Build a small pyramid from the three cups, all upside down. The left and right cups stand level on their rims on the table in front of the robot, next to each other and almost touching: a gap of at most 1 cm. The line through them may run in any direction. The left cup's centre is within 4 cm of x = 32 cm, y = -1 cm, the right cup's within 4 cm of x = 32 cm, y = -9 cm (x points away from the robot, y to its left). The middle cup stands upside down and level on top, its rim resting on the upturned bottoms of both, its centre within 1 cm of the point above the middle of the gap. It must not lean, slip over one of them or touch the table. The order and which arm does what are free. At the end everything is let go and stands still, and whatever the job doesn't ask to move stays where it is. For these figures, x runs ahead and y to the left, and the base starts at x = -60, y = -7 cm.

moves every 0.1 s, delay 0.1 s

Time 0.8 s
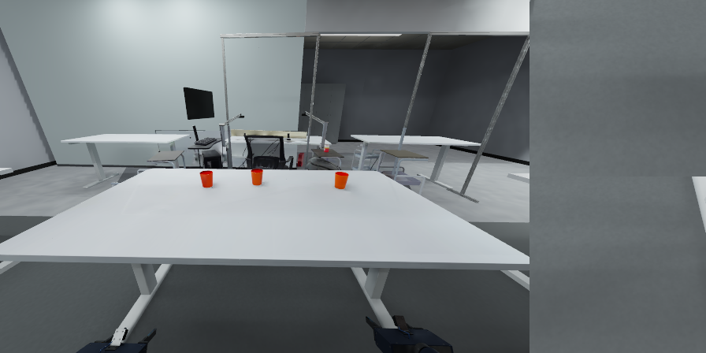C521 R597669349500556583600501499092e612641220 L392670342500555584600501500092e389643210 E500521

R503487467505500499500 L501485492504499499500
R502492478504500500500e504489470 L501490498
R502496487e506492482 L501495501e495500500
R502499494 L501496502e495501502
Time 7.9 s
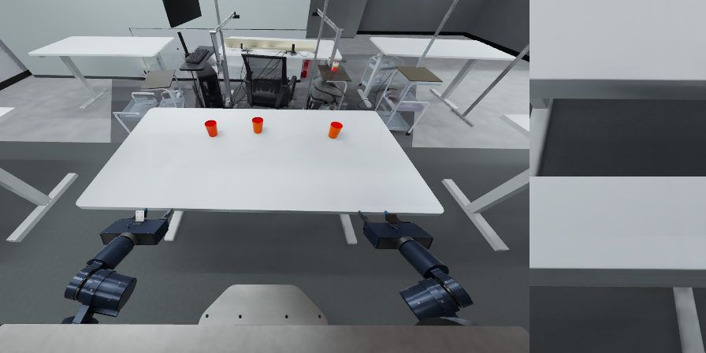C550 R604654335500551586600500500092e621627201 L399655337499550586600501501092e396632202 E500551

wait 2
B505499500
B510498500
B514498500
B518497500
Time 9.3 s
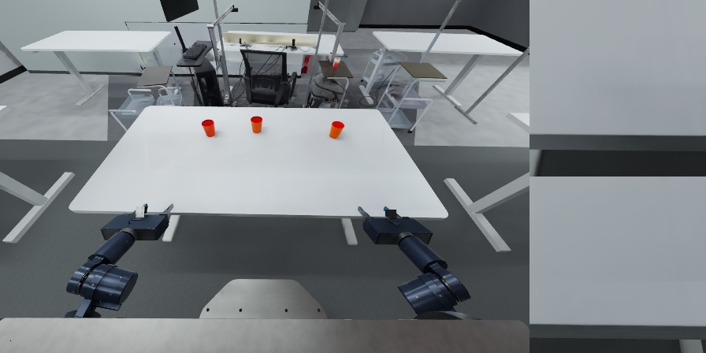C552 R603659335500551586600500500092e620632201 L398660337499550586600501501092e395637202 E500552

B520496500
B521495500
B521495500
B521495500
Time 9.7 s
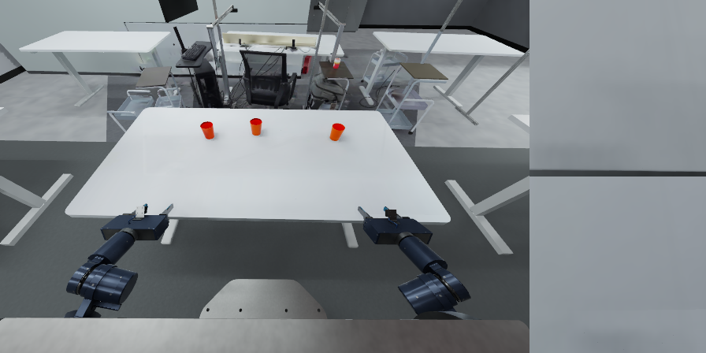C552 R605653336500551586600500500092e622626202 L400654339499550586600501500092e397631204 E500552

B521495499
B521496500
B520496500
B520496500
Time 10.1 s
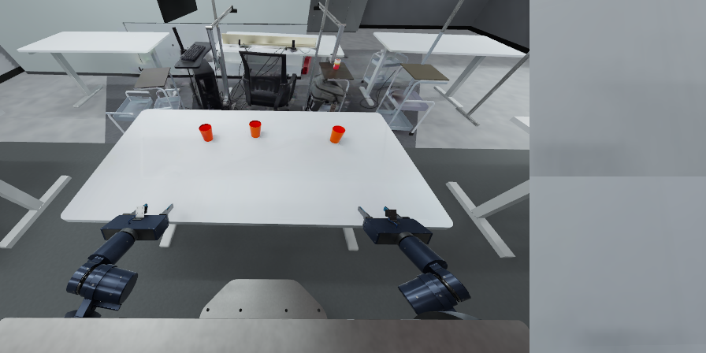C552 R604652331500551586600500499092e620625197 L400653335500550586600501500092e396630200 E500552

B520495500
B521495500
B521495500
B521495500
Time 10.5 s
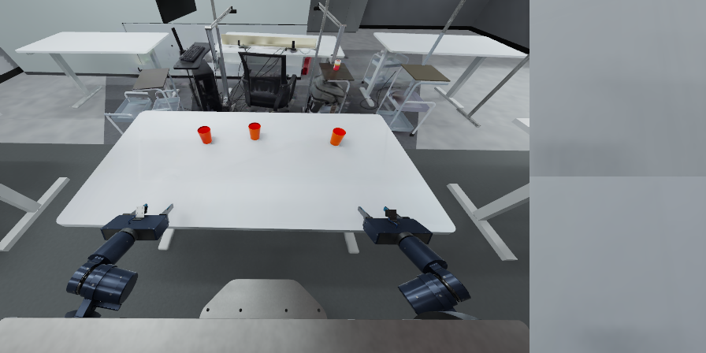C552 R603654334501551586600500499092e619627200 L399655339500550586600501500092e394632204 E500552

B521496500
B521496500
B521496500
B520496500
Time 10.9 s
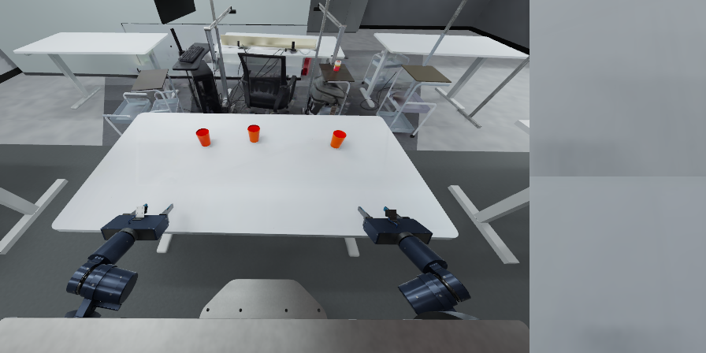C552 R603655334501551586600500499092e618628200 L398657338500550586600501500092e394633203 E500552

B520495500
B520495500
B521495500
B521495500
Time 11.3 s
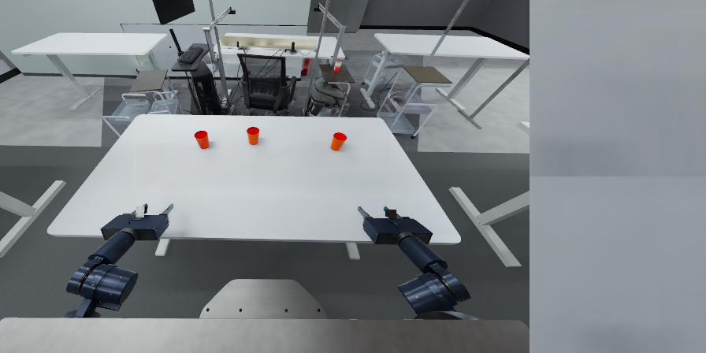C552 R602653331500551586600500500092e618626197 L397654334499550586600501500092e394631199 E500552

B521496500
B521496500
B521496500
B520496500
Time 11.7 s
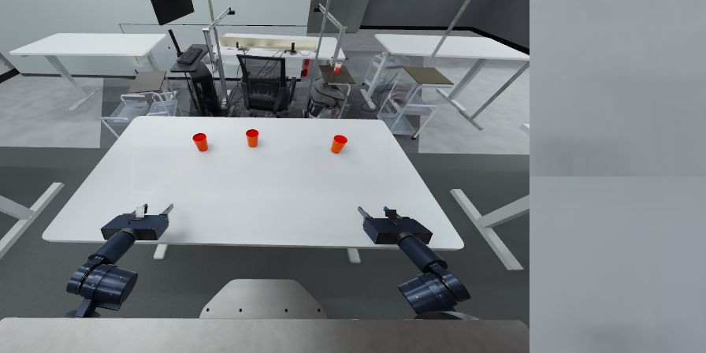C552 R605655329501551586600500499092e620628195 L400656334500550586600501499092e395633199 E500552

B520495500
B520495500
B521495500
B521495500
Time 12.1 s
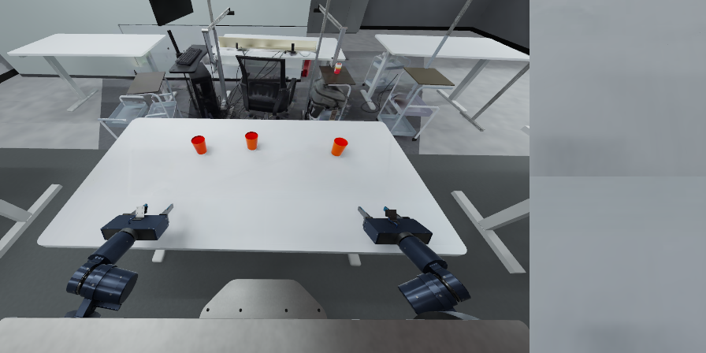C552 R602655333501551586600500499092e617628199 L398656339500550586600501499092e393633204 E500552

B521496500
B521496500
B521496500
B521495500
